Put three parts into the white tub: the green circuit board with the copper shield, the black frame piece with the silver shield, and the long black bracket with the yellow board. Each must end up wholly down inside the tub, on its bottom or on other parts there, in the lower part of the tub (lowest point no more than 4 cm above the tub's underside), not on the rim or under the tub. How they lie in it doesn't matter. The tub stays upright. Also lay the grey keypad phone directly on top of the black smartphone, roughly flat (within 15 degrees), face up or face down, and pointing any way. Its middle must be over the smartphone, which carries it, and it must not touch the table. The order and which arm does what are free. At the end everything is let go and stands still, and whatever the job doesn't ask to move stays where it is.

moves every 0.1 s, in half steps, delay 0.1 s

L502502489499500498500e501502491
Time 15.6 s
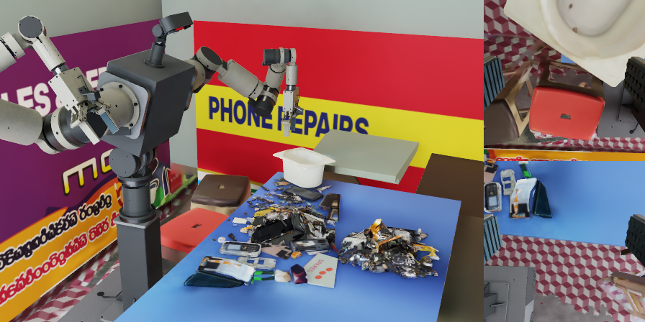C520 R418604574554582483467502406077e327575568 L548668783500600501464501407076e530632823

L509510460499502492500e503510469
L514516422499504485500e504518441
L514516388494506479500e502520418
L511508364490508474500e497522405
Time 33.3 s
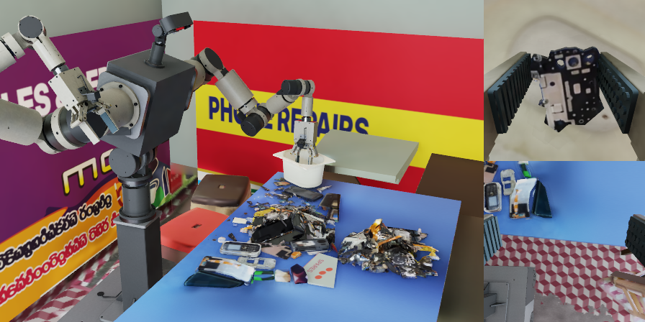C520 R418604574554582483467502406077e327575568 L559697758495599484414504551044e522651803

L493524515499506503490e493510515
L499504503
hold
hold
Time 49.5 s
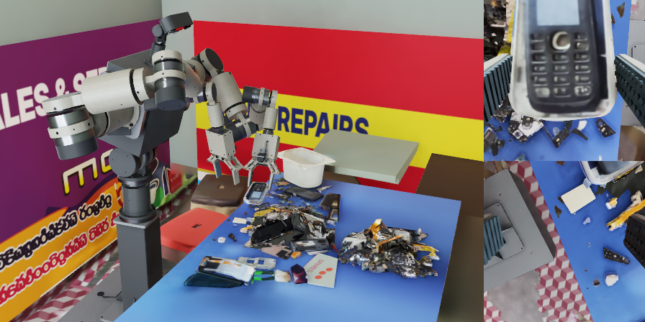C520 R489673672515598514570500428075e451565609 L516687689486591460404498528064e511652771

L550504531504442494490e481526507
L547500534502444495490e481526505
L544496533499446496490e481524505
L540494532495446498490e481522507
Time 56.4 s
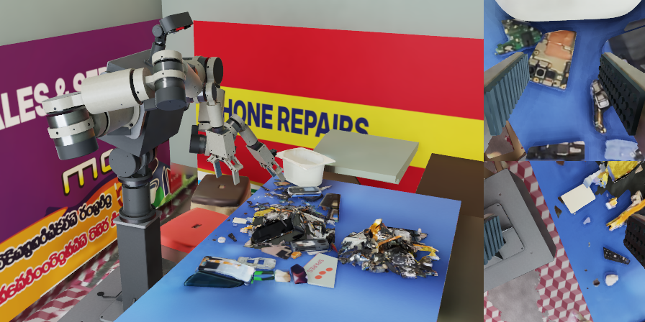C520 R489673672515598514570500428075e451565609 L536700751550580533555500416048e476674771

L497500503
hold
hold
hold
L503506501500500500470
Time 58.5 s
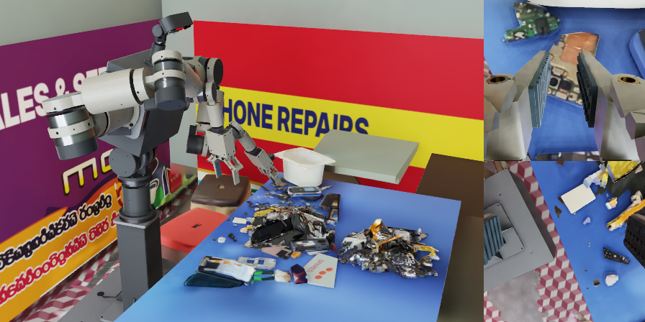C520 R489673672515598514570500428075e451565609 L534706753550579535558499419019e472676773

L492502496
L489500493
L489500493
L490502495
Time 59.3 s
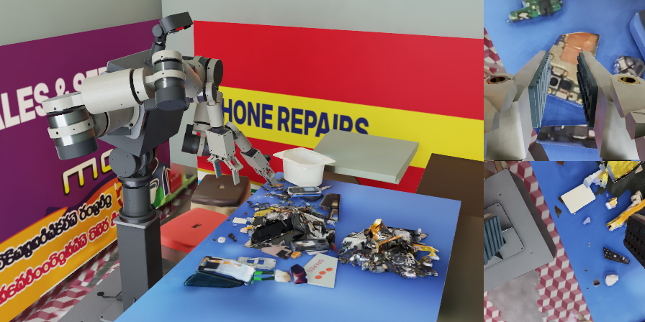C520 R489673672515598514570500428075e451565609 L531706751550580535558499419019e469676771

L498494501
L497494499495510510532
L499494496492520520532
L499494498491522521522
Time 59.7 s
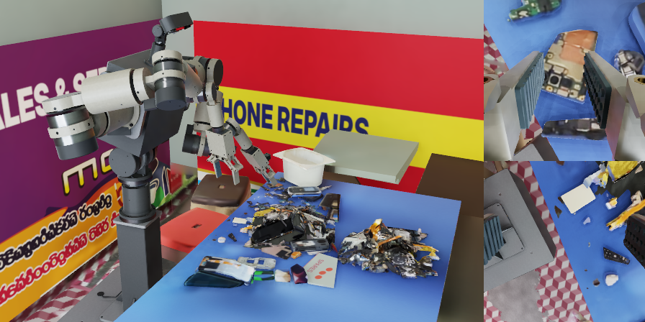C520 R489673672515598514570500428075e451565609 L530705750546583530554501416036e469676771

L497494499490522519506
L497496497492522520500
L497496497492522520500
L497494499491522521500
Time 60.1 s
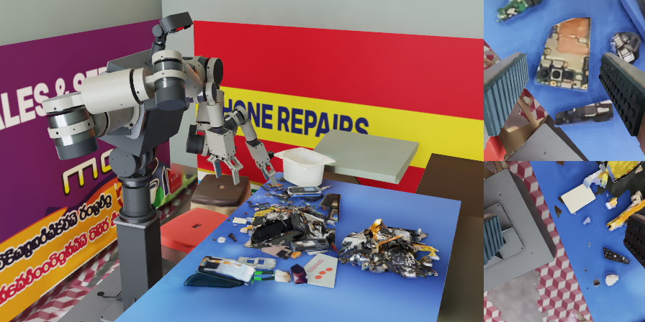C520 R489673672515598514570500428075e451565609 L529704750536592518538503407050e473675772

L499494498491522521500
L499494498490520519500
L497494499490520519500
L499496498495512510500
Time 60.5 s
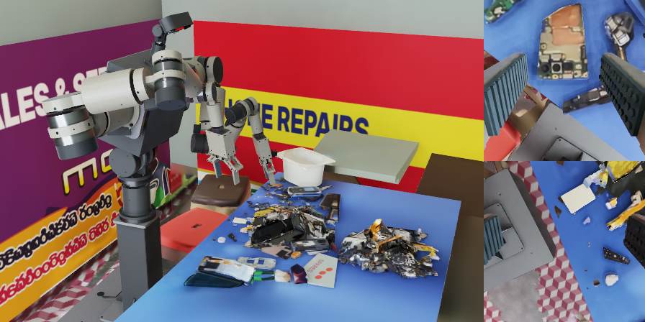C520 R489673672515598514570500428075e451565609 L528703749523597505521500402050e478674772

hold
hold
hold
L503510501500498500500
L505518502500494500500
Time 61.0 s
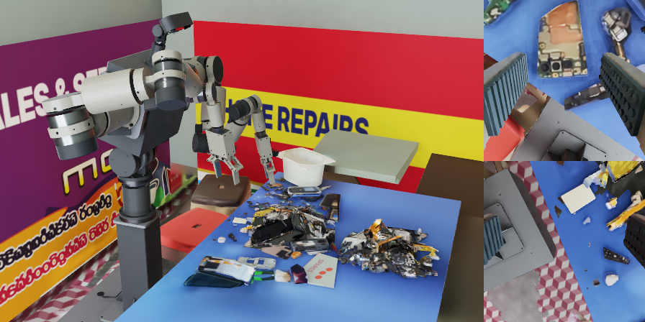C520 R489673672515598514570500428075e451565609 L528703749521598504519500402050e479673772

L503514503
L503510503
L503514501
L501512502e511506517
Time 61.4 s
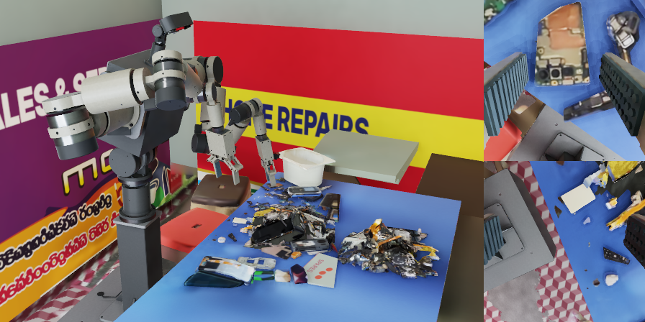C520 R489673672515598514570500428075e451565609 L529706750521598504521500402050e479674773

L501508502e513506519
L503506501
L503504501
L501502502500500500476
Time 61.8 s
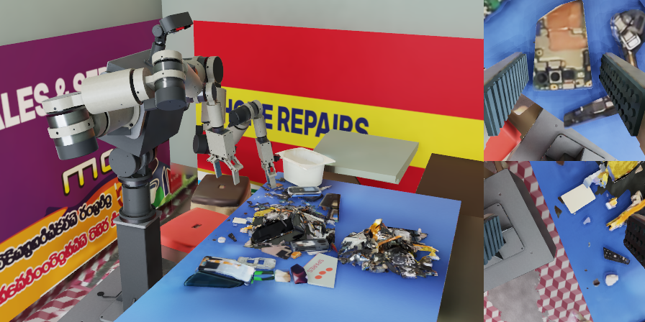C520 R489673672515598514570500428075e451565609 L529708750521598504521500402050e480675776

L500502500500500500476
L500500500500500500483
L500500500500498500488
L499498498500500500488
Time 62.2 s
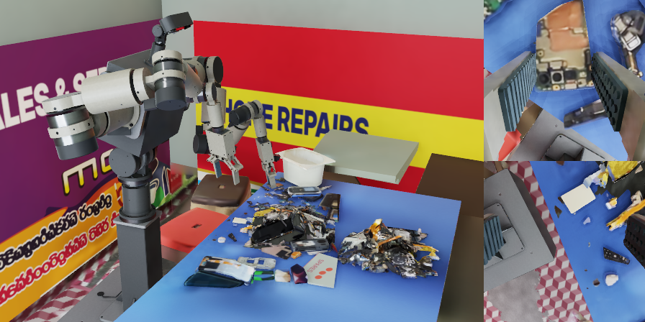C520 R489673672515598514570500428075e451565609 L529708750521598504521500402038e480675776

L499500498500500500488
L500496500
L500490500
L500482500
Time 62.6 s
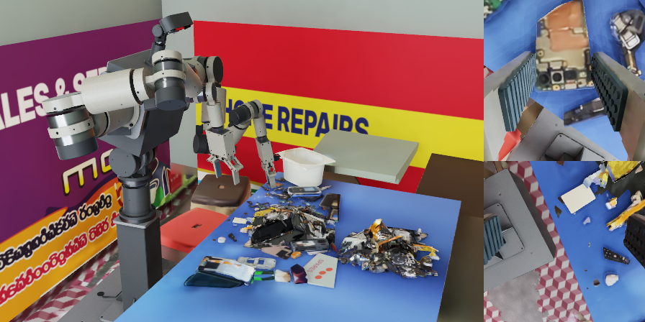C520 R489673672515598514570500428075e451565609 L529707750520598504521500402038e480675775

L500478500e521492499
L502476499e523490500
L504476499
L502488499
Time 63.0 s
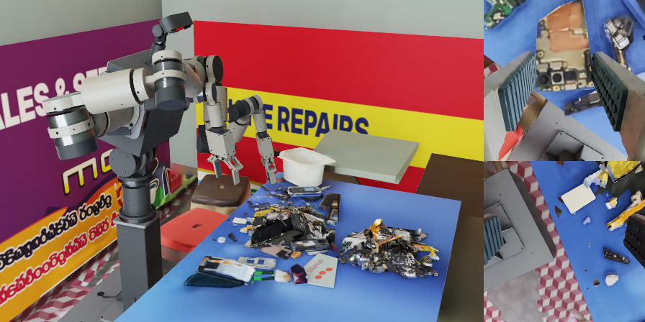C520 R489673672515598514570500428075e451565609 L529702750520598504521500402038e483673774

hold
hold
hold
L520476473504506492490e518484485
L560420420509514473490e553446453
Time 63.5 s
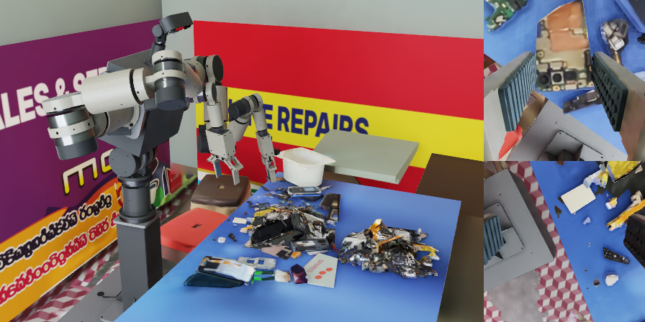C520 R489673672515598514570500428075e451565609 L529701750521598504521500402038e484673774

L585374389512518459490e571416433
L566390414512514464490e554424446
L526452467504504483490e520468480
L504490494
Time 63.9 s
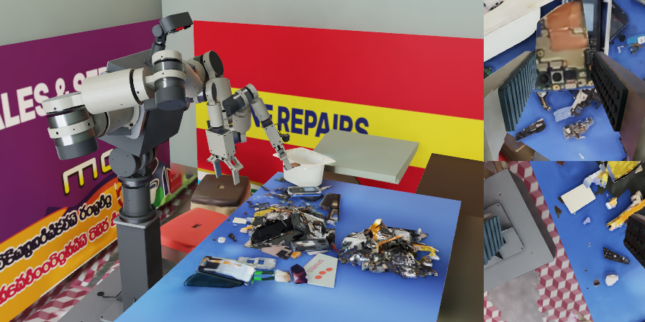C520 R489673672515598514570500428075e451565609 L543681731544589509511504401038e496659763

hold
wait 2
L509498507499498503490e506498504
L533492526491494505490e516498513
L559484549484490504490e525498523
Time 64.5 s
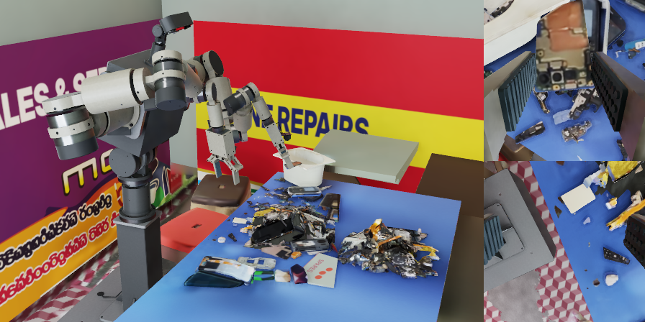C520 R489673672515598514570500428075e451565609 L546680732543590508512503401038e497658763

L571476565480486503490e530496529
L574470573477484502490e530494529
L560472565480486497490e524494525
L537482542488492496490e515498518
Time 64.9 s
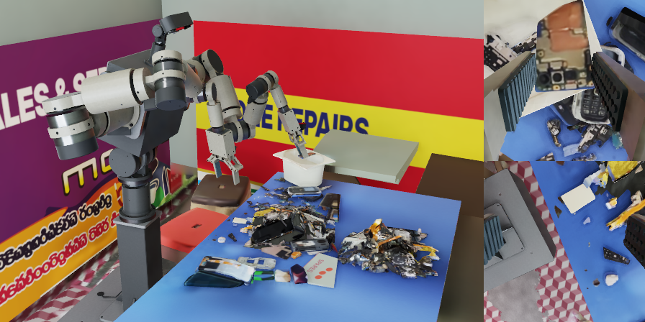C520 R489673672515598514570500428075e451565609 L560674746541591498522488403038e503657768

L513492517e507498506
hold
hold
hold
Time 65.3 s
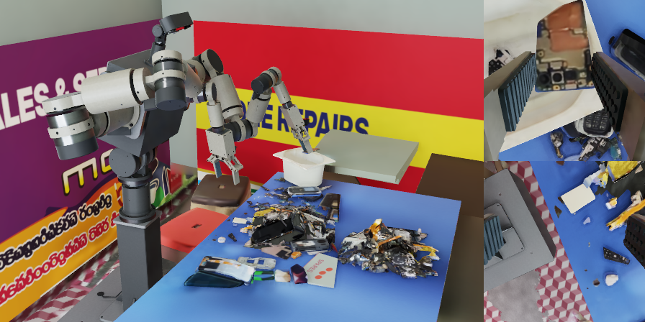C520 R489673672515598514570500428075e451565609 L563673750543590496524484404038e504658771

hold
L501560521506490511490e485522512
L492674571519472527490e451562535
L479694587521470528490e443568541
L481592546509488514490e472532521
L493520511
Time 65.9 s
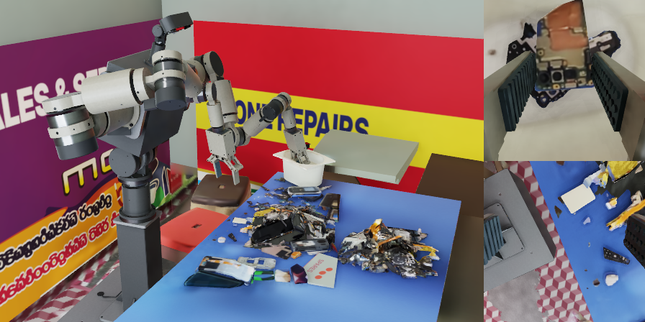C520 R489673672515598514570500428075e451565609 L561701762528595511540498408038e497666776

hold
hold
hold
L500498500500500500514
L500498500500500500511
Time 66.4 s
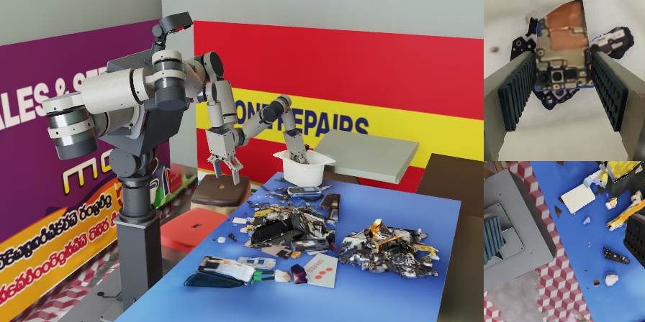C520 R489673672515598514570500428075e451565609 L561702763528595511541499409039e496667776

L500498500500500500508
hold
hold
hold
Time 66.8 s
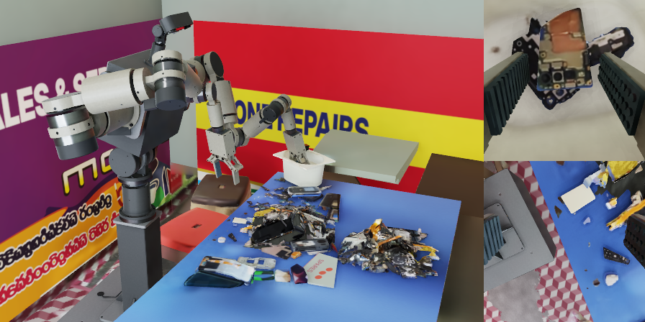C520 R489673672515598514570500428075e451565609 L561702763528595511541499409048e497665775

L504462499501500497500e510482481
L502378495504498494500e527442441
L486328492504498492500e533412417
L479364489498500494500e521426435
L488444492e507468474
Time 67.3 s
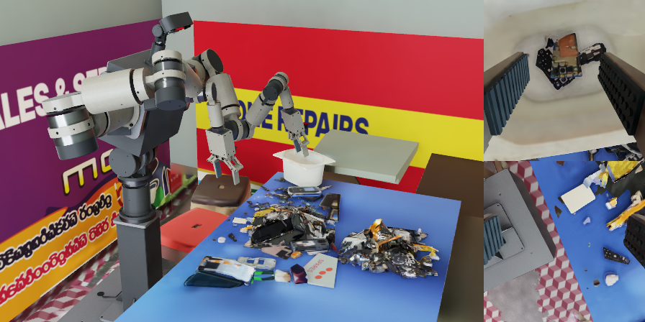C520 R489673672515598514570500428075e451565609 L559677762531594514541500409048e501655765

L499490496
hold
hold
hold
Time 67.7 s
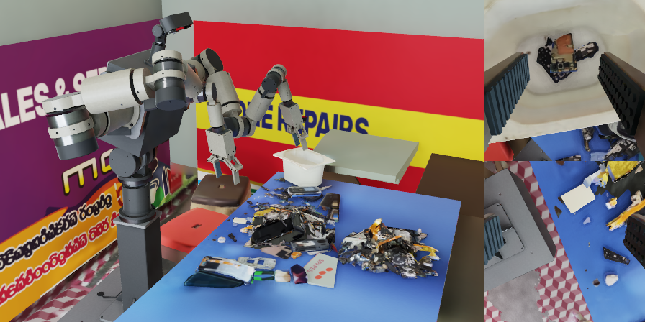C520 R489673672515598514570500428075e451565609 L558673761531594513541499409048e502652762

hold
hold
hold
hold
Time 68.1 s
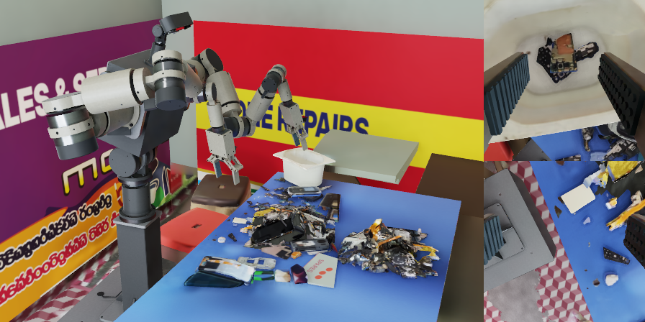C520 R489672672515598514570500428075e451565609 L558673761531594513541499409048e502652762

hold
hold
hold
hold
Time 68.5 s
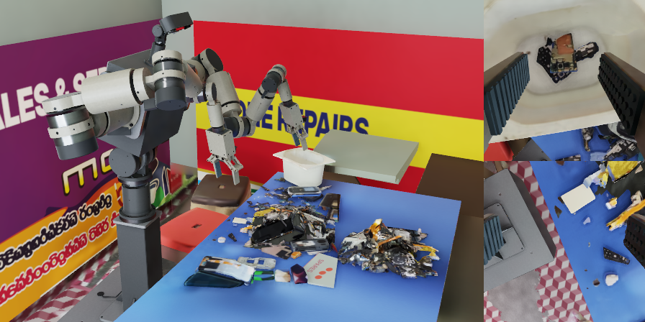C520 R489672672515598514570500428075e451565609 L558673761531594513541499409048e502652762

hold
hold
hold
hold
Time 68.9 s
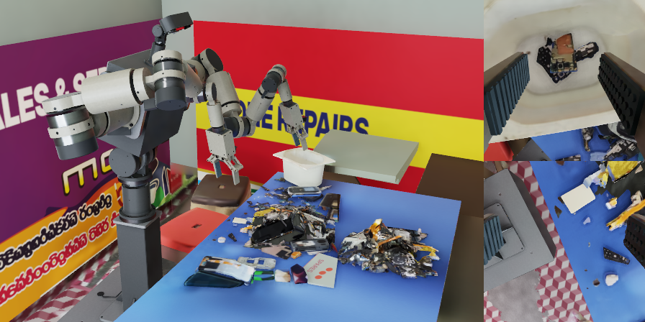C520 R489672672515598514570500428075e451565609 L558673761531594513541499409048e502652762

done
